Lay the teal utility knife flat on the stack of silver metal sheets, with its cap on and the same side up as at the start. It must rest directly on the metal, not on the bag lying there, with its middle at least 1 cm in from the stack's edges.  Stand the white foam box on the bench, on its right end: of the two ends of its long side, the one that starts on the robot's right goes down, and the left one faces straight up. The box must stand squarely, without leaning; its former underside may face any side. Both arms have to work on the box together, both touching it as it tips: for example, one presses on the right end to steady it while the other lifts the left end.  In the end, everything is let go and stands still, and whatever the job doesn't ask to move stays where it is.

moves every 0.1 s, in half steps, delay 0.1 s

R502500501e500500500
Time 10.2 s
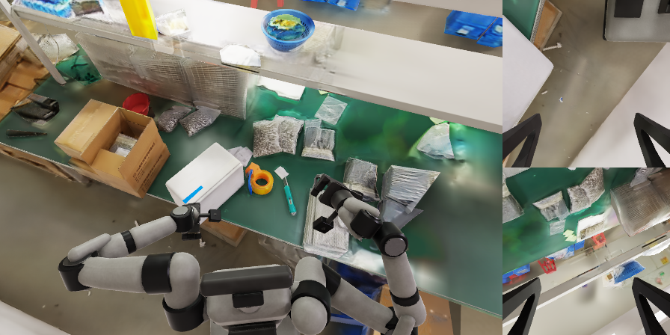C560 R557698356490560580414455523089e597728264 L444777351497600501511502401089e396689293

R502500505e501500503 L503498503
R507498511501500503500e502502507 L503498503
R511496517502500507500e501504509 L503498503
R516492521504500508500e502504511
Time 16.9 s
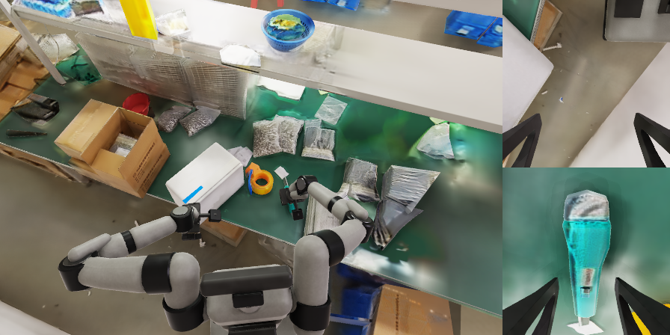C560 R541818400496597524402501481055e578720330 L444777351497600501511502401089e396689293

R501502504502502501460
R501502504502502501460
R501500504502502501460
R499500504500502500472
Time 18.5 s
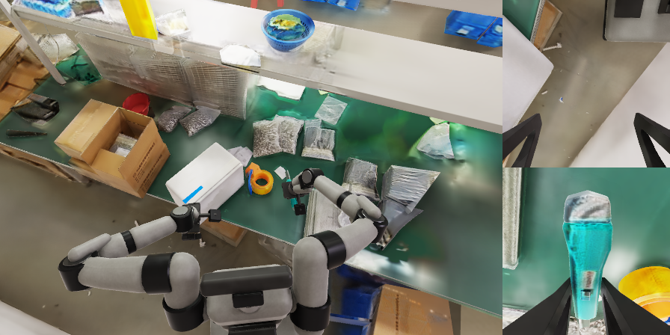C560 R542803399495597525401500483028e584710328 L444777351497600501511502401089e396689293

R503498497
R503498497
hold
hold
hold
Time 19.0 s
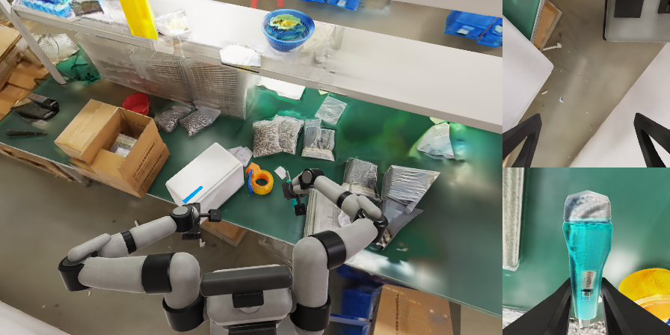C560 R542803399496597524401500483028e584710328 L444777351497600501511502401089e396689293

hold
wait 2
R518496485500506500490
R535492472500514500490
R556492463501520498490
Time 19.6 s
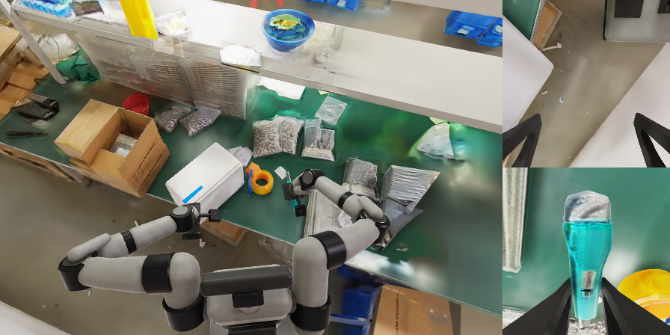C560 R544802395496597524401499486028e587707325 L444777351497600501511502401089e396689293

R565494460503524499490
R560496456501522498490
R562500456501522498490
R561504454500524500490
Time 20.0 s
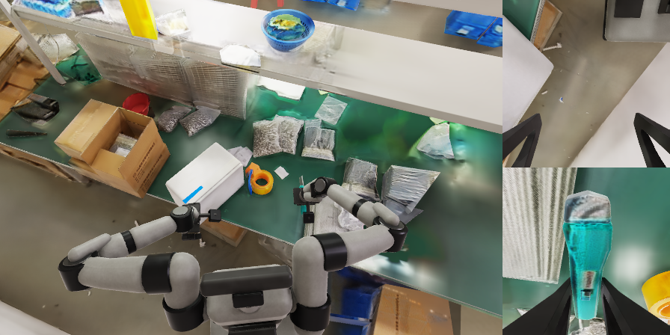C560 R556800388501597526400500501028e594701317 L444777351497600501511502401089e396689293

R558506455500522500490
R558510455500522500490
R556514456500522500490
R552518455500522500490
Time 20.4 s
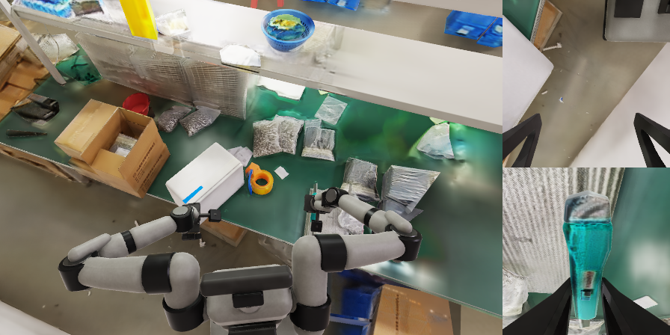C560 R567801379505597525401501516028e598696310 L444777351497600501511502401089e396689293

R529512472499512502490
R516518485
R512526489
R517532487502502501490
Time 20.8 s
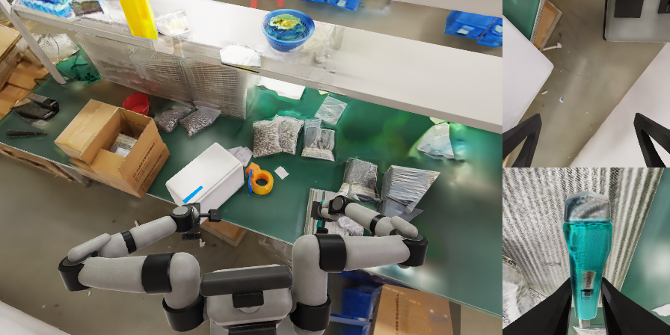C560 R573805373506597524402501522028e599695307 L444777351497600501511502401089e396689293

R515528488
R510522491
R511518493
R510516495
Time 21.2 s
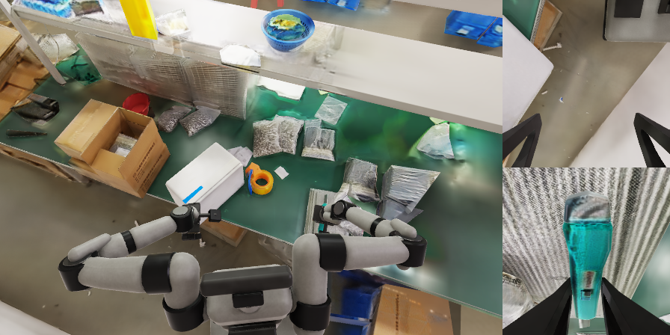C560 R574808372506597524403500522028e599696307 L444777351497600501511502401089e396689293

R508514496
R505516498
R502518501
R499514502
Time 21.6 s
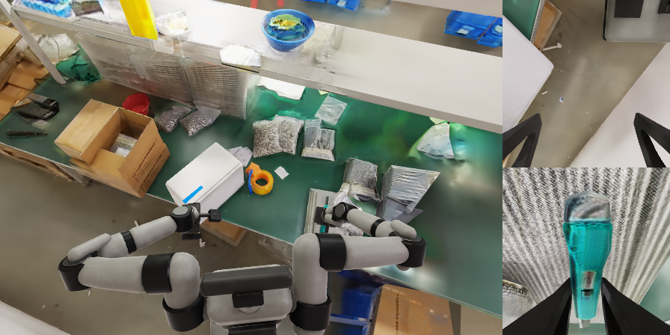C560 R577811371507597524403501523028e599697307 L444777351497600501511502401089e396689293

R495508502502500501520
R494504504502500501520
R499504504502500501517
R497504503
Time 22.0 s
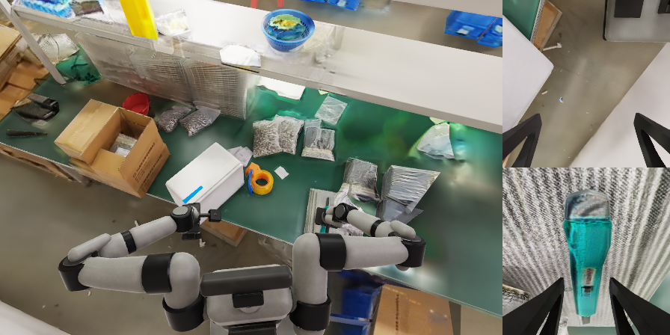C560 R577811371507597524403501523046e599697307 L444777351497600501511502401089e396689293

R495504502
R497504501
hold
hold
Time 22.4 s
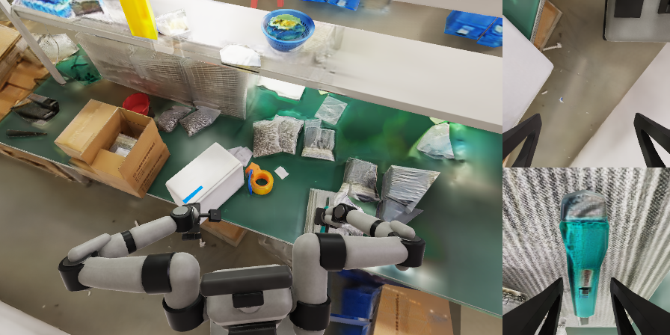C560 R576812371506597525403501523046e599698307 L444777351497600501511502401089e396689293

hold
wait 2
R500478500 L487492489
R500456500 L475486481
R496434505 L459482477500498500495
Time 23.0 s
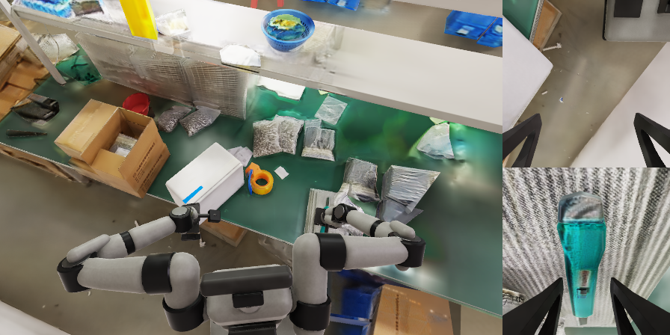C560 R574809370505597525403499522046e599696306 L442776350497600501510501401089e396686290

R502422511500502500500 L455482478500500500495
R498422512 L454482479e508446454
R487428519500504511500 L462486488506496500500e512454462
R476434525503506520500 L466488505513490498500
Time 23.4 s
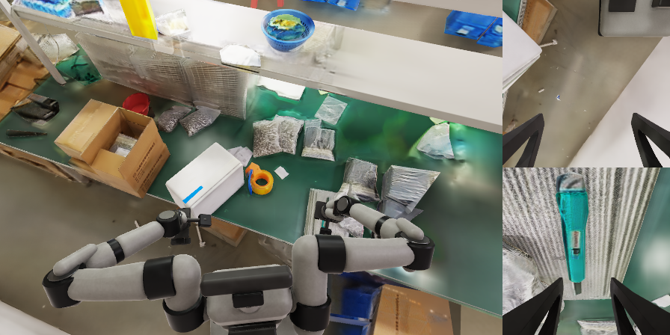C560 R572794373500597525403494525046e600688304 L434774345498600502512502401084e396678281

R472436530505506523500 L473490511516490497500
R465444532503506522500 L475496506514490496492
R457450538505506523500 L478500509515490495492
R454456541505506523500 L481502510515490495500
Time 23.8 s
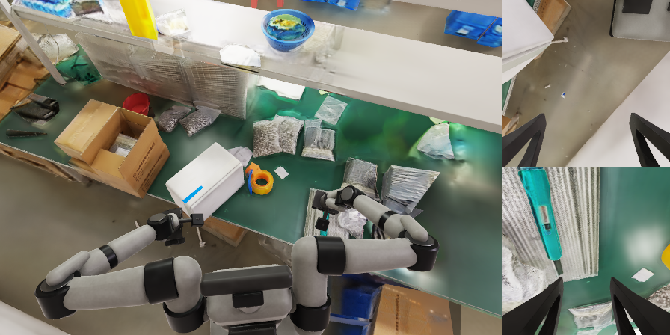C560 R565784380486595528407478529046e599686304 L429773347501599513518512403076e397675276

R449464543504506525490 L483504513515490495500
R443468546503506527490 L482506515515490495500e506488494
R444470544504506525495 L484504515515490495500e508490496
R442474543502504524492 L488500523516492497493
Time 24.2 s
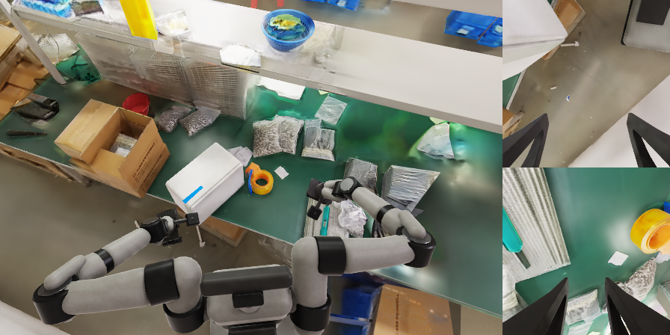C560 R555778390471590532414461533034e598688308 L426775348503598522526520406074e397674275

R440478544504504525492 L495496532518492496493
R440480544504506525495 L490504522515490495500
R438488542501506526492 L490510516513490494500
R442492545503506527492 L491508518515490495500
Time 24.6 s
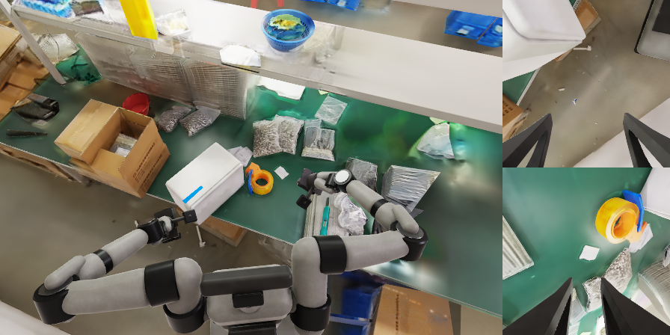C560 R545774398460584536422448534023e597692312 L425775353505595531531528409068e397674275

R440492544504506525500 L491508518515490495500
R436494543502506524491 L491508518515490495495
R435494545503506527491 L491508520515490495495
R436496543503506527500 L493508519515490495500
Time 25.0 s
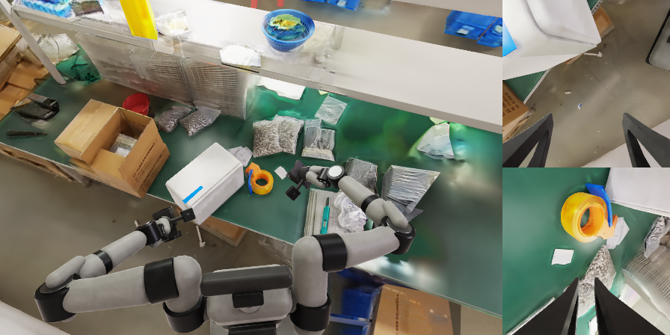C560 R533773408447575540433434535009e594700318 L424777356506591541539536415064e397676276

R437502541501506526500 L493508519515490495500
R435502540503506527500 L497510520515490495500
R435502540503506527500 L496508522515490495500
R435504539501506526490 L497508520513492494500
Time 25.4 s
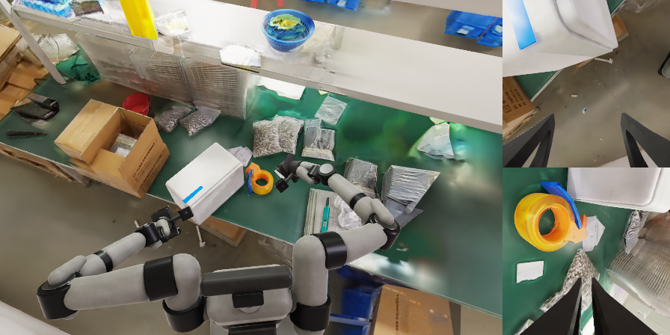C560 R521773417437564545448423536009e588710324 L423778360505586550546543422064e396678278

R435506540501506526490 L497508520515492495500
R432506537504506525500 L497508520515490495500
R430510535504506525500 L500510519513490494500
R431514533503506527500 L497510520515490495500
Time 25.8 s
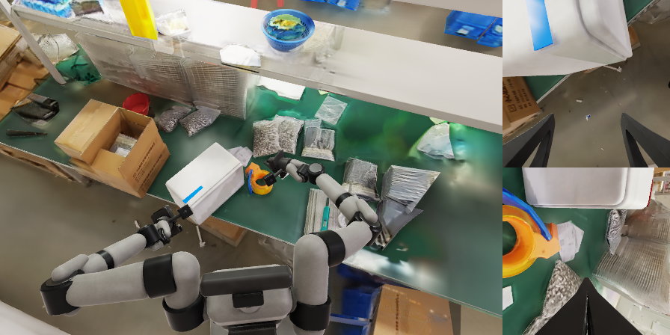C560 R508775426429549551466413536000e579721330 L422780365505580560552549430064e395681280

R439514529502504524500 L498508518514490496500
R455510514501500515500 L499506510508494496500
R461508507500500511500 L500504511508496496500
R465506509503500510500 L495502513510494497500
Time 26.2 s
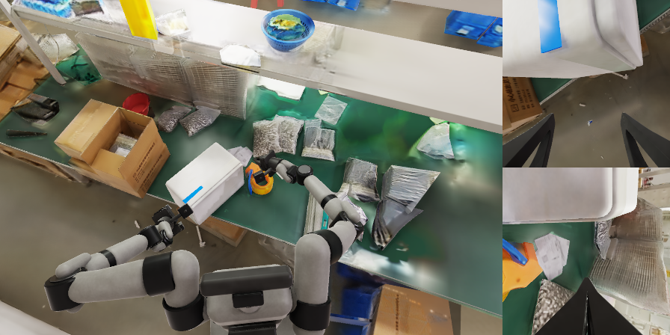C560 R500778430426542553475410536000e571728333 L422781367504576564556552435064e395684282

R467508509501502509500 L499504510507494498500
R467510503500500506500 L499504508505496498500
R477506505501500504500 L499500508505498498500
R485502505501500504500 L497500508504496499500
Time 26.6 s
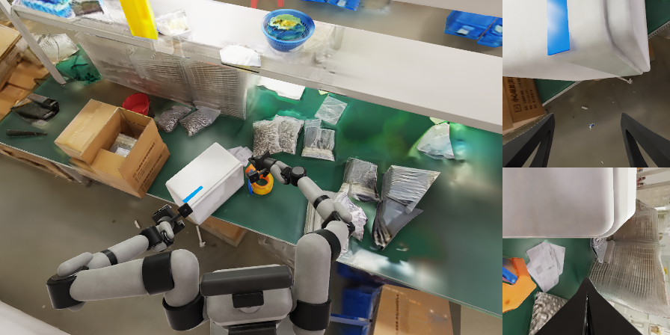C560 R494780432425538554480409536000e566731334 L422782368504574567558553439064e395686283

R486502504 L498500506
R485502501501498504500 L498500506504498499500
R485500501 L496502505
R487502502501500504500 L495502507503498499500
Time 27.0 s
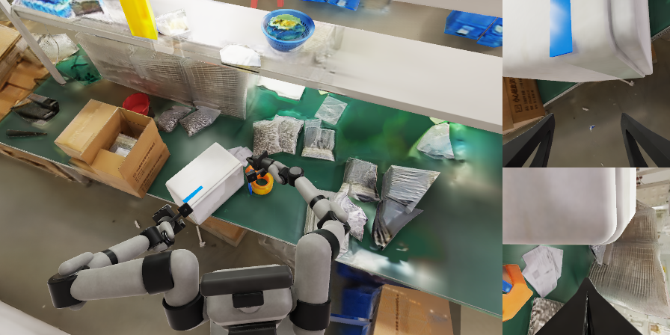C560 R492781432424536554481408535000e564732335 L422783368503573568559554440064e394686283

R489500502 L497498508505498498500
R492500499 L498498506
R496498499
hold
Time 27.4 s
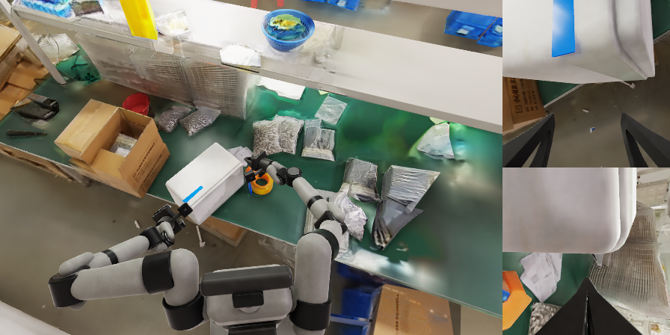C560 R491781433424536555482408535000e562733335 L422783369504572569560554441064e394687284

hold
hold
hold
hold
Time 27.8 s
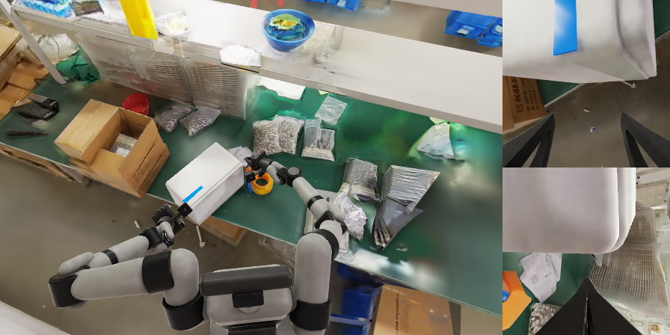C560 R491781433424535554482408535000e562733335 L421782369503572570560555441064e394687284

hold
R496498499 L503498503
R495498496 L506498506
R495500496 L509498510
R496500499 L509498510
R497504497 L507498509
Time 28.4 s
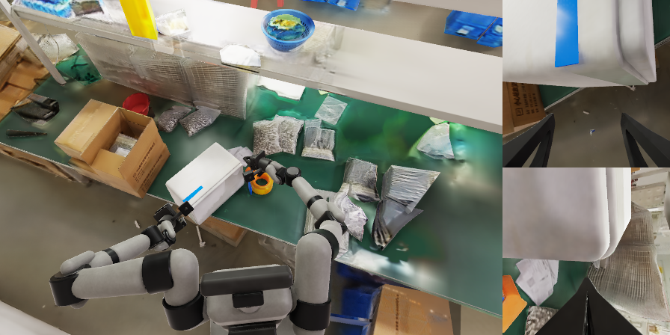C560 R490780432423534554483408534000e562733335 L424782371504571570560554442064e394688285

R493502495 L506498506
R495504496 L506498506
R499504497 L508498507
R498504495 L507498509
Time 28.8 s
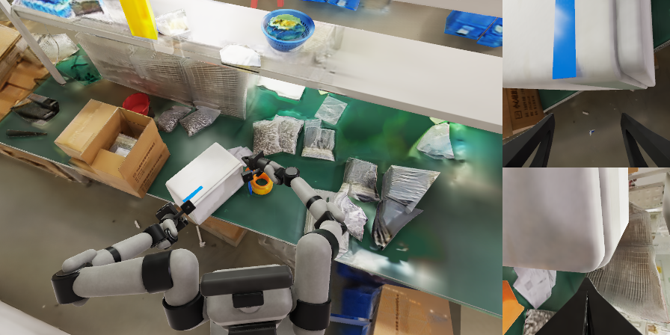C560 R488779432423534555484407534000e562733335 L425782372504571570561554441064e395689286

R498506495 L507496509
R499508496 L507496509
R499506496 L507496511e496516501
R499506496 L506498508e494516498
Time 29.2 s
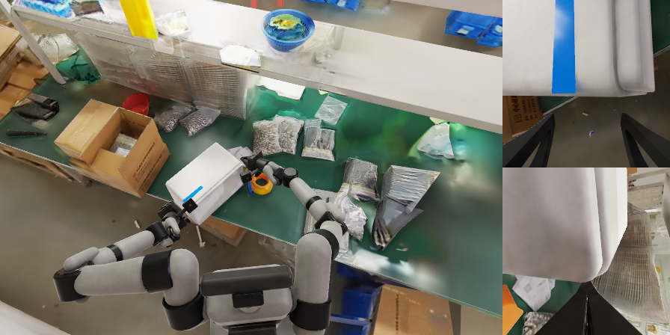C560 R486779431423533554484407534000e563733335 L426781375503570571561555443064e394690287

R499508496 L510506497
R498508493 L506516489493500502500
R495508490 L508506501
R498508489 L511504504
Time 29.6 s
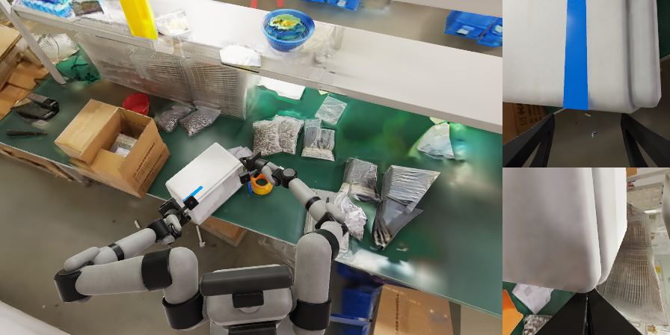C560 R485779430423533555484407534000e563734334 L428781376503571571560555442064e394692288

R496508488 L511504504
R494510487 L508502507
R492510487 L512500508
R500500500500500500500 L500500500
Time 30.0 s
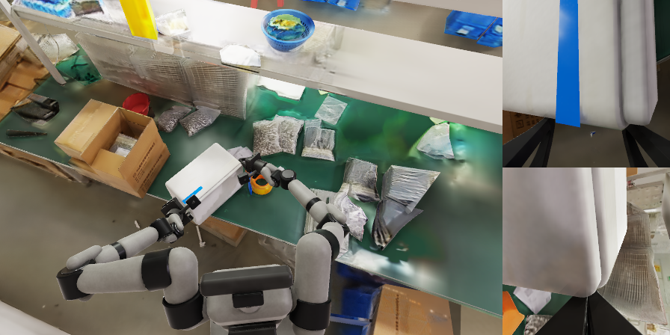C560 R485779429424534556484407534000e564734334 L429782377502572570560555442064e394693289

R500500500 L500500500
hold
hold
hold
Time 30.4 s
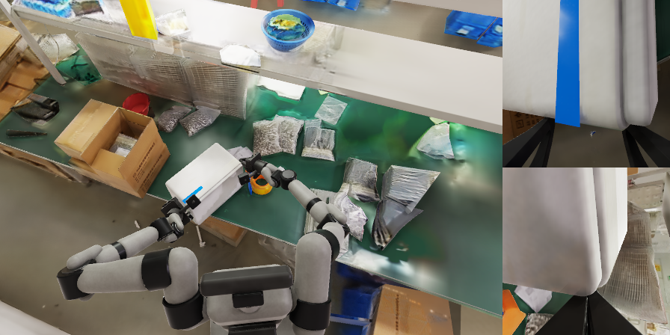C560 R485779429424534556484407534000e564734334 L428782377503572570560555442064e394693289

R494506492 L507498505
R490510486496498499500 L514496509
R491508488493500502500 L511482510497502501500
R493504491490500505500 L511468510497506501500
R487504493485502507500 L504444514497512501500
R483504494481504510500 L500428517497516501500
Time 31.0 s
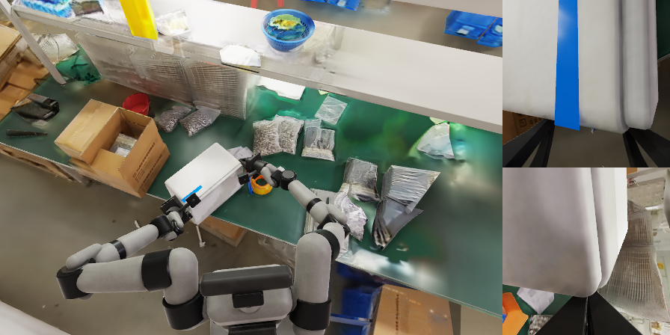C560 R485779429424535555487409539000e564734333 L428779377503574567558553438064e394690288

R471506487478504513500 L487420519497518503500
R457506483478504515500 L482420515497518503500
R459504483483504513500 L485436512497514503500
R452508479480506514500 L483440511495516502500
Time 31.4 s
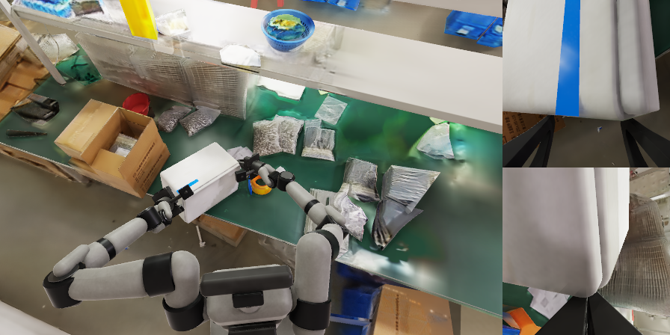C560 R481780429424535555497414551000e563736333 L423765380507577564550553431064e395680282

R444514474476506515500 L480440508494522500500
R439514468478502515500 L473440510496518501500
R432520463477504517500 L471446509493518502500
R429528462474508518500 L478448507489522500500
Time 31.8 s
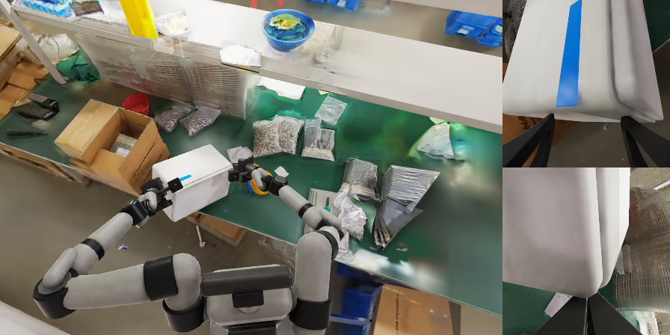C560 R474783426425536555509423563000e559741331 L417755381515580558541548423064e396674277

R435522462480504514500 L480458508493516502500
R435524462479502516500 L486464510491516501500
R436530466474506518500 L497470509486522497500
R447518475482504515500 L499478508492516499500
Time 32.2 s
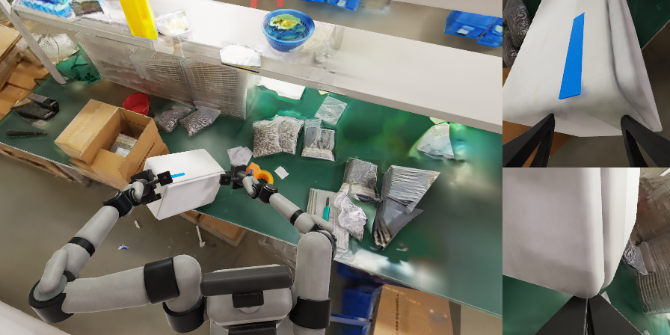C560 R464790420424537554521435573000e554746329 L411747383520584550531543415064e397672276

R454524475483504513500 L510486514492514499500
R457536476478506515500 L524492517486518497500
R459542483476506519500 L530496528486516497500
R468552482477504517500 L541506529486514497500
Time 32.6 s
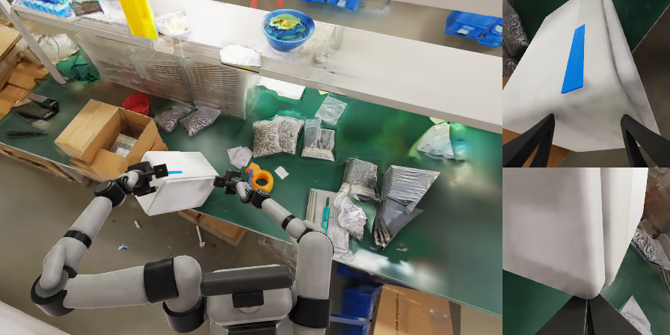C560 R458797418424537553530448580000e547750327 L411742388523587544524538411064e396673280

R484544492481502512500 L549510528486512497500
R489536494483498511500 L549510524488508498500
R501522492491498507500 L538512513490504499500
R510512489 L526516505490504499500
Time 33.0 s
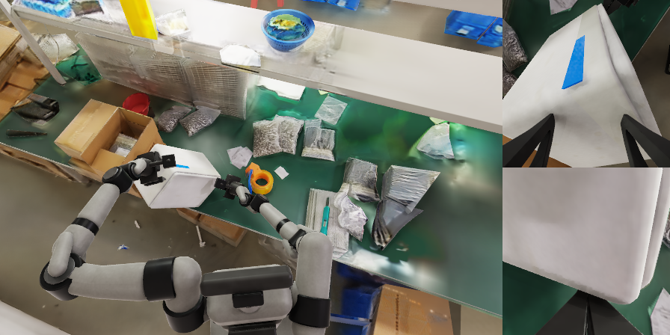C560 R458806417422538550534458584000e544752326 L419740395527588538518534408064e396676287

R523506466 L519518500490502499500
R528506440 L520518503490502499500
R533512427 L524518504490502499500
R529518453 L515520499492502499500
